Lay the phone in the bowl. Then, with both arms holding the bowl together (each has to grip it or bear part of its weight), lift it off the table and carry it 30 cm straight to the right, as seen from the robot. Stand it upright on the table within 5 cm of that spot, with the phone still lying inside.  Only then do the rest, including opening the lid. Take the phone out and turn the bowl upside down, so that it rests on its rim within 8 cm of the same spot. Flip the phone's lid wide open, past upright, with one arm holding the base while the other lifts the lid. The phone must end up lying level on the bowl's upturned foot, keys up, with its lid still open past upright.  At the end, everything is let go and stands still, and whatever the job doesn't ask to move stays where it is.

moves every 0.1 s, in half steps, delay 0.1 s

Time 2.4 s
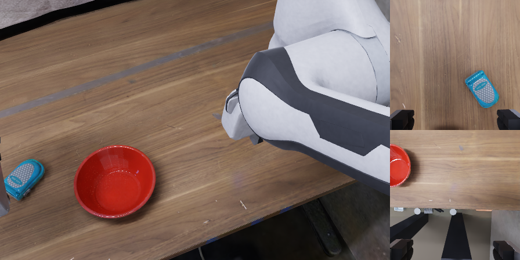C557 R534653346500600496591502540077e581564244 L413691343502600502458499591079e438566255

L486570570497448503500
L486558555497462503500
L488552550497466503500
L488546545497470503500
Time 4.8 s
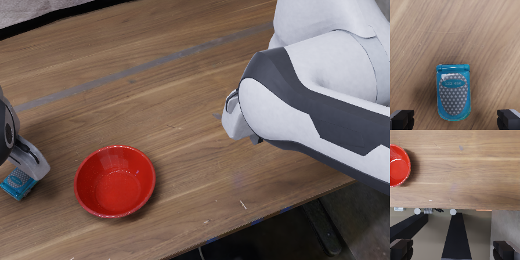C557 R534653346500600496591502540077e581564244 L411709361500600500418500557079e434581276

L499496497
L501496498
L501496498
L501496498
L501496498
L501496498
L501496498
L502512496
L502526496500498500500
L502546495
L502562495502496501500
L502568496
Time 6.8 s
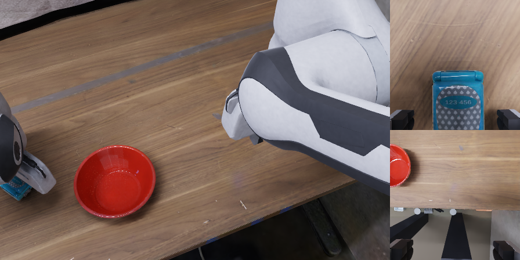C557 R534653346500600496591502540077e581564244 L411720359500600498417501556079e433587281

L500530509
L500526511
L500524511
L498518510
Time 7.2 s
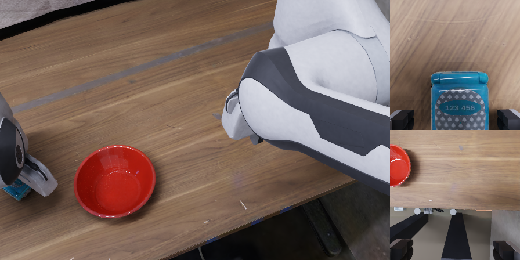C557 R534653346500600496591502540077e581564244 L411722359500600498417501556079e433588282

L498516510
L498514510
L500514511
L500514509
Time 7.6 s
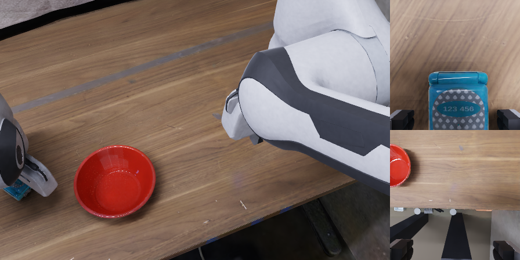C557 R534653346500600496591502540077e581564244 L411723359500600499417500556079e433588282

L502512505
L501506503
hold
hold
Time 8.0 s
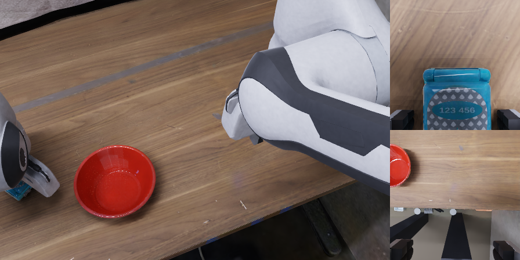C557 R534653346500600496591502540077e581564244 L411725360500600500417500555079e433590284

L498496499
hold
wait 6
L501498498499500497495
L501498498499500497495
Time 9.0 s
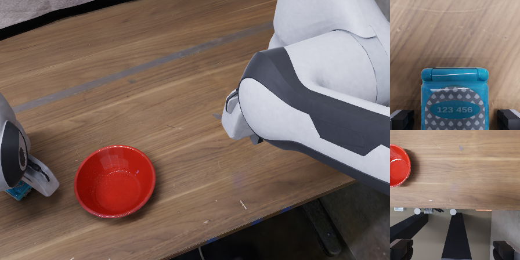C557 R534653346500600496591502540077e581564244 L411725360500600500416499555077e433590284

L501498498498500499493
L501498498498500499493
L501498498498500499495
L501498498500500500493
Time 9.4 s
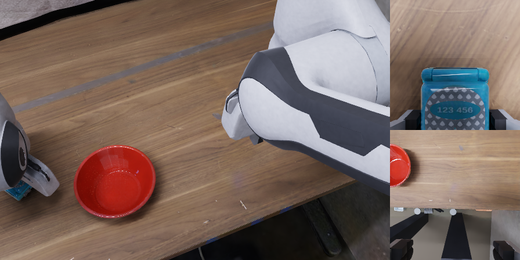C557 R534653346500600496591502540077e581564244 L411725360500600500416500555060e433590284

L501496498500500500493
L500496500500500500493
L500496500500500500493
L500496500500500500495
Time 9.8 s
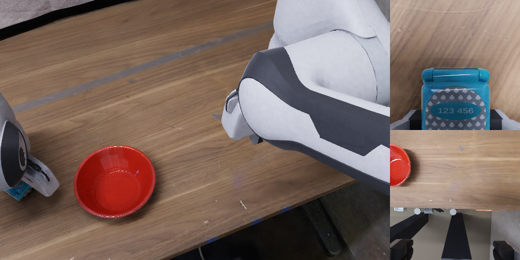C557 R534653346500600496591502540077e581564244 L411725360500600500416500555052e433590284

L500496500500500500495
L500472500500500500506
L500448500
L501412498500514500500
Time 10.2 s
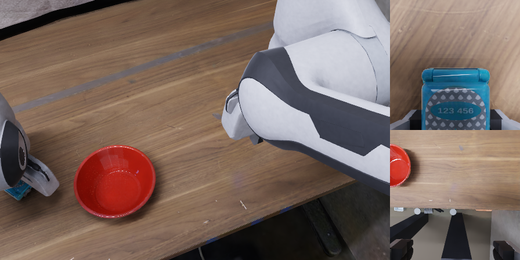C557 R534653346500600496591502540077e581564244 L411724360500600500416500555052e433589283

L502384496500526500500
L512386492501540498500
L520400485501550498500
L532438477500556500500
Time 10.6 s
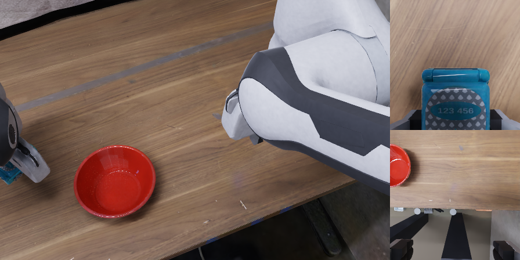C557 R534653346500600496591502540077e581564244 L411709362500600500423500564052e435582278

L541472472500558500500
L546496470501560503500
L548506471501560503500
L546506475502562505500
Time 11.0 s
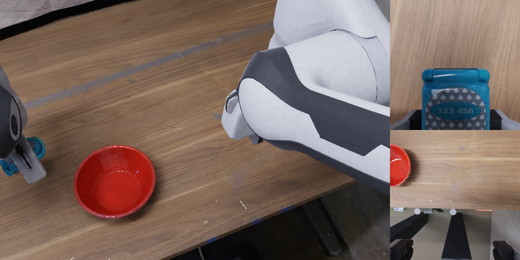C557 R534653346500600496591502540077e581564244 L418703361502600499444502583052e436578273

L543502478502562505500
L542498480504562506500
L541496481505562504500
L541496481505562504500
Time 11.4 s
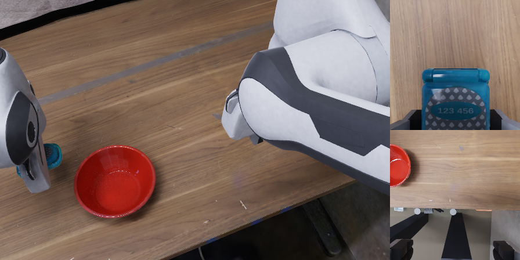C557 R534653346500600496591502540077e581564244 L426704359503600498470503595052e437577272

L541496481505562504500
L540496481505562504500
L541496481506562505500
L541496481506562505500
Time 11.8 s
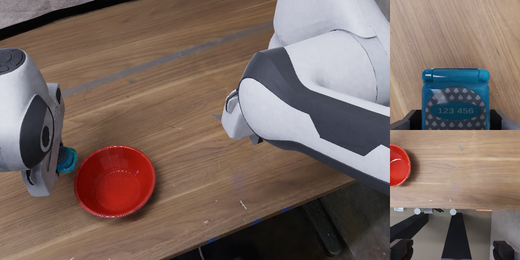C557 R534653346500600496591502540077e581564244 L433704358503600498499502600052e438576271

L542498480506562505500
L542498480505562504500
L541498481505562504500
L541496481506562505500
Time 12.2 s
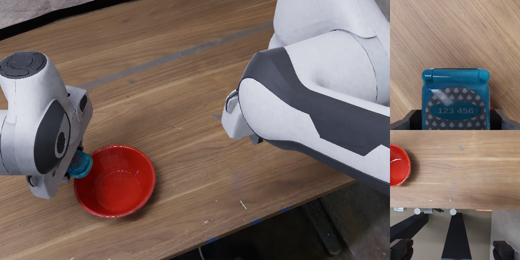C557 R534653346500600496591502540077e581564244 L441704357503600498528502596052e439575271

L541496483506562505500
L541496483506562505500
L541496481505562504500
L541496483505562502500
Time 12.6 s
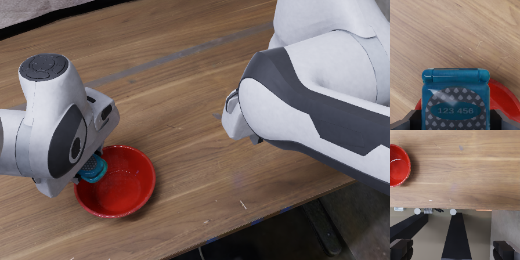C557 R534653346500600496591502540077e581564244 L449704356502600497554501584052e440575270

L539496482505560502500
L524498485506546505500
L519498487506540505500
L517498488506536505500
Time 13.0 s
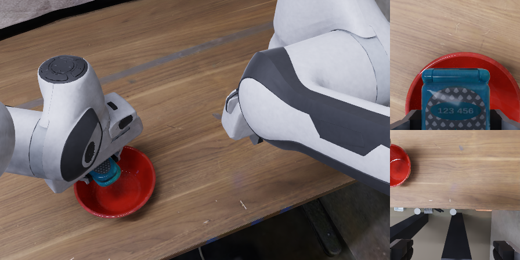C557 R534653346500600496591502540077e581564244 L455704355502600497574500568052e441574270

L517496488507536503500
L516496490505532502500
L509496491505526502500
L507498490505526502500
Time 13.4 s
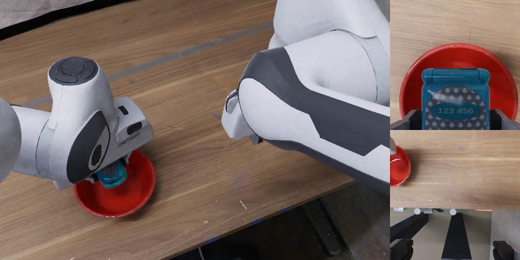C557 R534653346500600496591502540077e581564244 L459704354502600497582500557052e442574270

L507498490506528505500
L509498489506532505500
L507498490505526504500
L502498490505518502500
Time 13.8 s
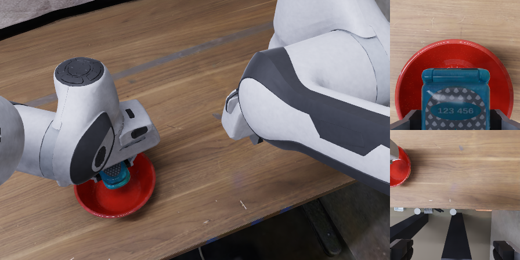C557 R534653346500600496591502540077e581564244 L461704354502600497588500548052e442574270

L497498492505512502500
L493498492505508502500
L493498492505508502500
L494498493505508502500
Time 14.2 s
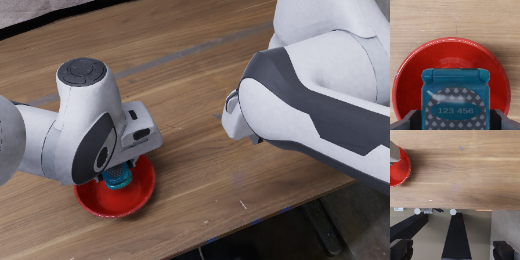C557 R534653346500600496591502540077e581564244 L462704354502600497590499544052e442574270

L496498494505506502500
L498498495
L499498497
hold
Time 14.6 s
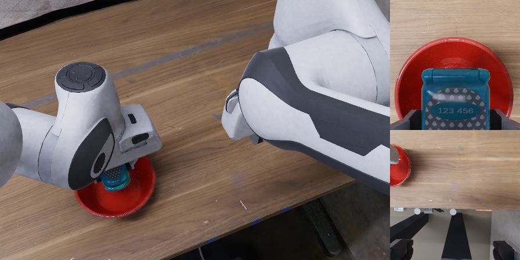C557 R534653346500600496591502540077e581564244 L461704353501600500591499542052e441574269

hold
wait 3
L500516500
L500530500
L500554500
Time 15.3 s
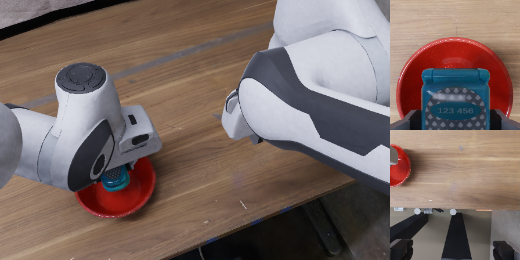C557 R534653346500600496591502540077e581564244 L461703352500600500591500541052e442574269

L499578502
L502596505
L507606508
L508600510
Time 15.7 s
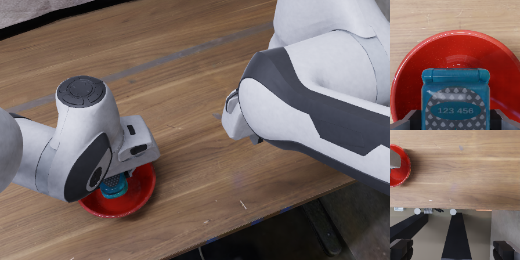C557 R534653346500600496591502540077e581564244 L460710351500600501592500540052e441576272

L509588515
L506568520
L504552524
R482518510496500505496 L504538524499498502514
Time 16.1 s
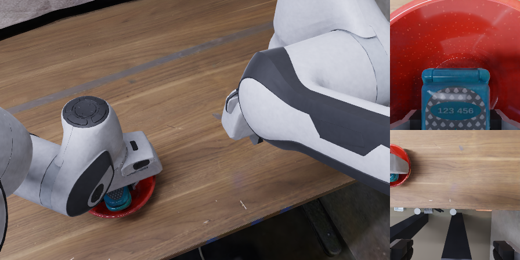C557 R534653346500600496591502540077e581564244 L460720349501600500592499540052e440581278

R466536517492498507500 L503530523499498502514
R446556528489498510492 L503526521499496502511
R433574536483498512500 L502524521
R428582542481498513500 L503526519
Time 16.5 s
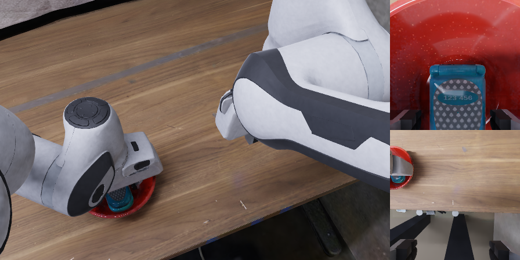C557 R530656347497600495591505541070e579563248 L460721350501600500592499540065e440582279

R426582548481496513495 L503508519
R426582552482496511495 L504490515
R427578550482498511500 L504470511
R425578549483498512500 L498446504
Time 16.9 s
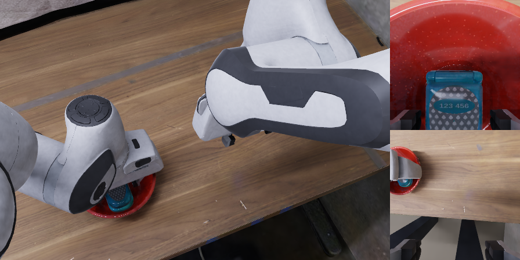C557 R521667351491599488590513541062e572558264 L461721352501600501591499541065e441583279

R425578549483498512500 L495426498
R428578548485498513500 L490410493
R428578548485498513494 L478420486495500491500
R429580549485498513494 L470438475494502484500
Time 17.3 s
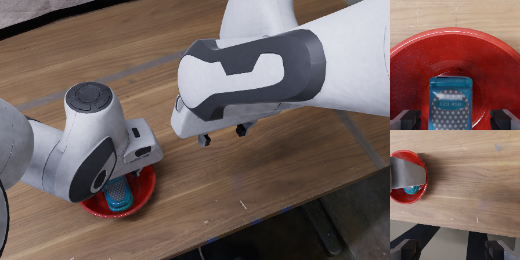C557 R511677356485597480589522541061e563558280 L461714355500600502591499541065e440580277

R429580549486496511495 L462458467495504478500
R427582550486496511500 L456476460494504471495
R425582549486498511500 L457486459495504467495
R425582549486498511500 L458490461496506465500
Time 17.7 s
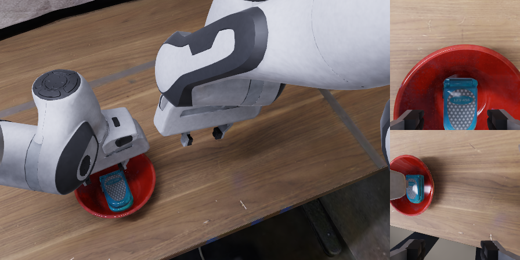C557 R502686362480594474587529540053e554562294 L455708354510600501591491541058e435577271

R423582540485498513493 L457492463496506461493
R424578532485498513493 L463494466495506458495
R433566522485498513500 L471498472496506461495
R442554511485498513500 L476502476498506462500
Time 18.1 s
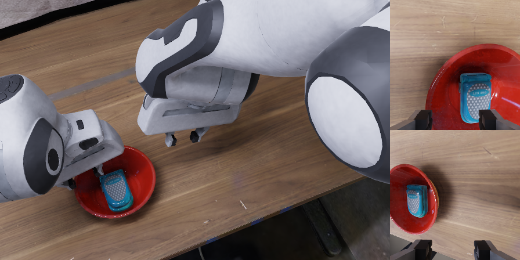C557 R493697366476592468585536539042e545568306 L447706350525597499589478539047e426577267

R451542502487498514500 L482504481498506462494
R459532499487498514500 L489504486499506464495
R464526497488498512500 L491500491500504467500
R474518499491498509500 L498498499500504471500
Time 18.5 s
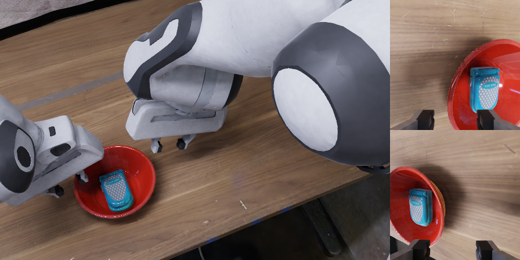C557 R486703366472589463583542538044e540572312 L441707347537593497587467538042e418579264

R476518500491500509494 L502496501501504474495
R478516499491500509494 L504494502501504474495
R477518498491500511495 L504494502502504472500
R477520498491500511505 L500494500500502471505
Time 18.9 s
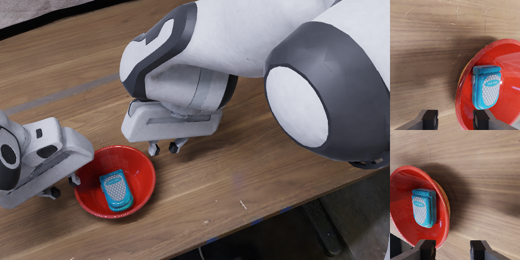C557 R484704365471587460581544537034e539574314 L439707346543590496584461537034e413581262

R478520499491500511500 L497494501500502471500
R482518501492500507500 L503494503503502475500
R486514502495500506500 L508494506503502479500
R488510503495500506500 L515494507504502482500
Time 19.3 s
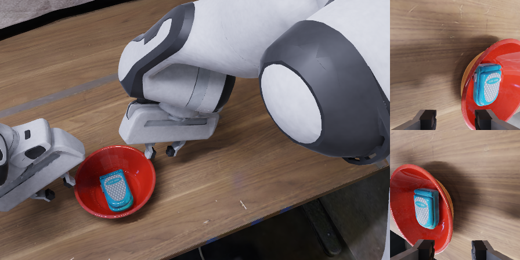C557 R482706364469585458580547537036e539575315 L436708345549587495582456537036e410582261

R489506504495500506500 L517492506503502484500
R489506504495502506500 L518490504502502486500
R491506505495502506500 L515490505502502486500
R494508504 L510492502503500488500
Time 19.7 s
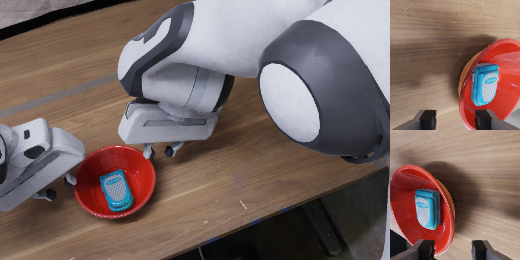C557 R481706364468585457580548536036e539576316 L437707346551586495581454536036e409583261

R497508503 L505496502501500492500
R497504501
hold
hold
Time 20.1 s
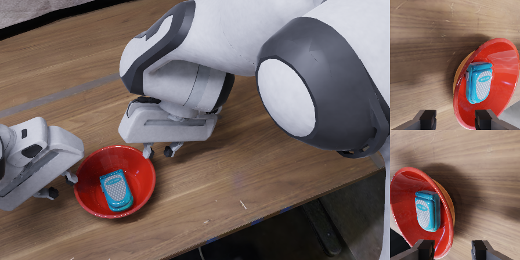C557 R481707365466583456579550535036e538577317 L438707346555583496579450536036e408583261

hold
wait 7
R496510494 L514522498
R491524487 L528544497
R481542478 L535558496
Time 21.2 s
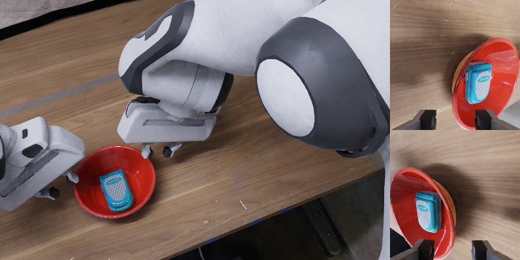C557 R480707365466583456579551535036e538577318 L439707346556583496579449535036e407584262

R476562471 L537564497
R477564472 L528556495
R484560477 L520544496
R491544487503498497495 L509528495500498504495
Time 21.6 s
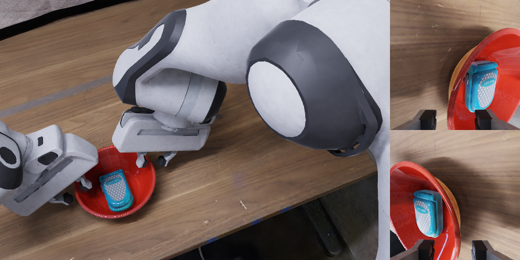C557 R477712361465582455579552534036e536579319 L444714346557582495578448535036e407588265

R495528496505498498495 L500518496502498505495
R497516503505500498495 L497512497502500505495
R496512505504500500495 L497510497501500507495
R497512503504500500495 L498510495499500506495
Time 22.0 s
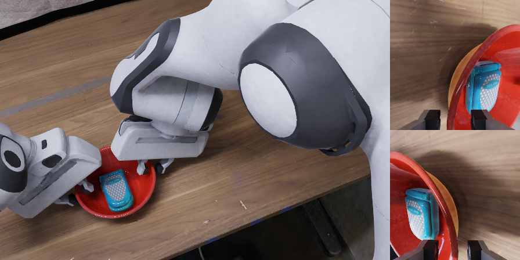C557 R477715360466583455579551534027e535581320 L445715346557582496578448536027e406589267

R497512503504500500495 L498510495499500506495
R497512501503500499495 L498510495500500504495
R498510499503500499495 L498508495500500504495
R498508499501500498495 L500506496500500504495
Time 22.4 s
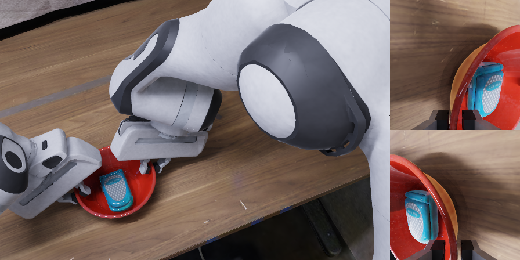C557 R477716360466583456579550535012e534581320 L445716346556583496578449536011e406589267

R498504499500498500495 L502502496498502504495
R500502500500500500495 L501500498499500502495
R501500503500500500495 L499500497499500502495
R501500503500500500495 L499500497499500502495
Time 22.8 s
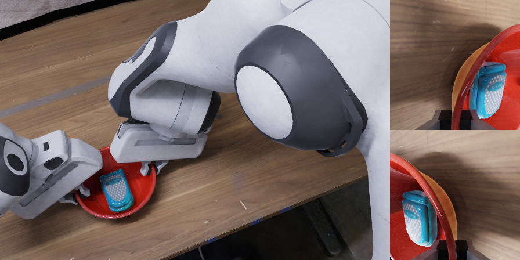C557 R476717360466584457579550535006e534581320 L445717346555583496579449535007e406589267

R501500503500500500495 L499500497499500502495
R501484503500500500508 L499484497500500500508
R501468503 L499470497
R502444501 L501444498
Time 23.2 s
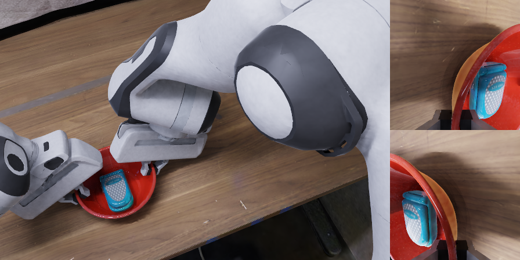C557 R476717360466584457579550535006e534581320 L445717346555583496579450536007e407589267

R504418502 L501418498
R519406506 L516408503
R538402508 L533406504
R566422514 L563428511
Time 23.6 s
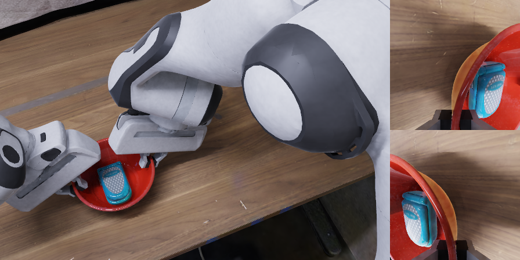C557 R476710362465583458578551536006e536579318 L445710348554584497579450535007e408586265

R588442520498498495500 L585448516
R590460519496498494500 L587466517495500496500
R596472521 L590476523
R598478527 L589480532
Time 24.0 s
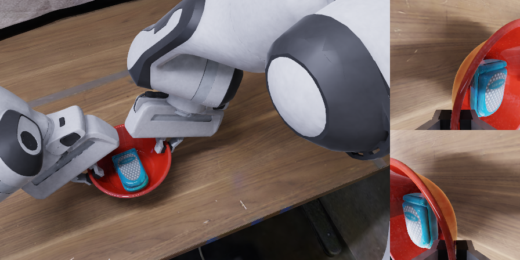C557 R485704367465583457578551535006e541575316 L455704351553585496580451534007e413583266

R599478529 L589480540
R601478533 L591484546498498495500
R603478534 L592488548499498493500
R605478534 L591492550500498491500
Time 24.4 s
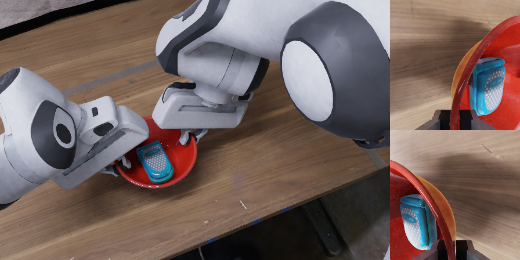C557 R498704372465583456578552535006e545575318 L468703355551586496581453534007e418583270

R604478536 L593494551498496490500
R604480536 L592496553498496490500
R602480537 L590496554498496490500
R602480542 L591496557498496490500
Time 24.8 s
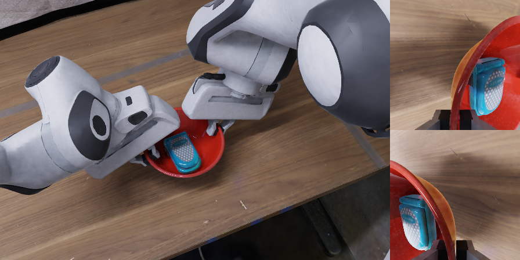C557 R512704377465583457578551535006e549574319 L482702361551586496581453534007e424586276

R601480544 L590496558498496490500
R599482543 L588496558498496490500
R598488545 L588500558498496490500
R598496545 L588504558498498490500
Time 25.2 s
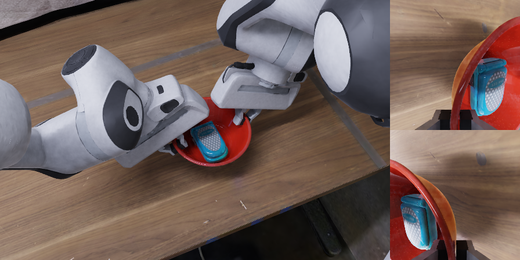C557 R525702383465583458578551535006e553575321 L495702367552585496581453534007e431589282

R593500542 L583506555499498493500
R587516540 L577520553499498493500
R580528536497498497500 L570532549499498493500
R558526526495498496500 L547528541498498495500
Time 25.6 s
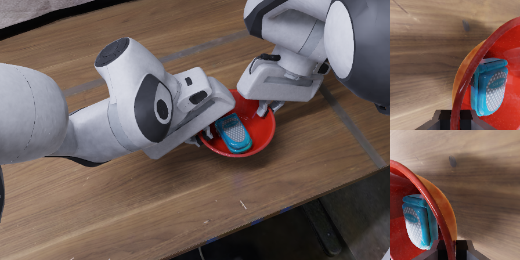C557 R537703388464584458578551535006e556576324 L507703372553585496580452535007e437594288

R540536518495498496500 L529538533498498495500
R525540513496496494500 L513542525
R516540509496496494500 L504542524
R512528508498496495500 L501530522
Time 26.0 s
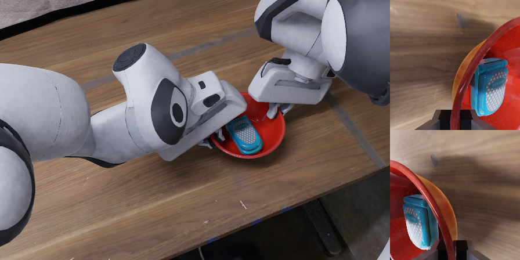C557 R542710390464583458578551535006e557580329 L512710374553585496580452535007e440599292

R512524508 L499526522
R510520507 L498520523
R510518507 L498518523
R510516507 L498518523
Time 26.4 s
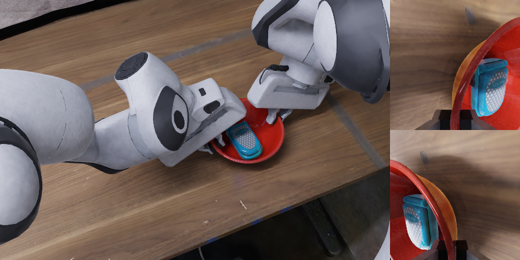C557 R543714391466583457578551535006e556583331 L513715374554584495580452536007e440603294

R510516507 L498516523
R508510506 L496512523
R508510506 L496512523
R508514506 L497518521
